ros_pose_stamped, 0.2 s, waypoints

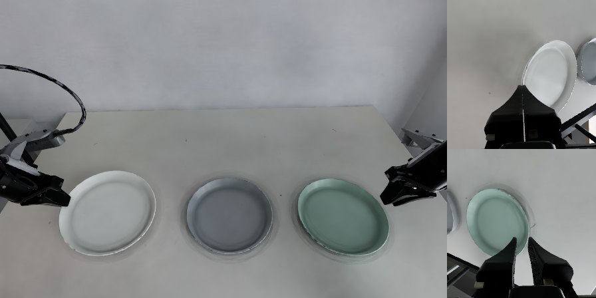R 312 -313 64, 3 33 -94, 12 -94 -33, 22. L 300 335 77, 24 -34 -91, -12 -94 32, 3. Camera 10 9 507, 71 2 -71, 1 -100 -2
right_pose: {position: {x: 0.3120, y: -0.3132, z: 0.0642}, orientation: {x: -0.984, y: -0.054, z: -0.027, w: 0.168}}
right_gripper: {position: 0.0222}
left_pose: {position: {x: 0.3002, y: 0.3351, z: 0.0766}, orientation: {x: 0.976, y: -0.041, z: 0.129, w: 0.171}}
left_gripper: {position: 0.0030}

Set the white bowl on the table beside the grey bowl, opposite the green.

right_pose: {position: {x: 0.3115, y: -0.3137, z: 0.0639}, orientation: {x: -0.984, y: -0.055, z: -0.025, w: 0.167}}
right_gripper: {position: 0.0218}
left_pose: {position: {x: 0.2998, y: 0.3403, z: 0.0727}, orientation: {x: 0.974, y: -0.042, z: 0.120, w: 0.188}}
left_gripper: {position: 0.0000}
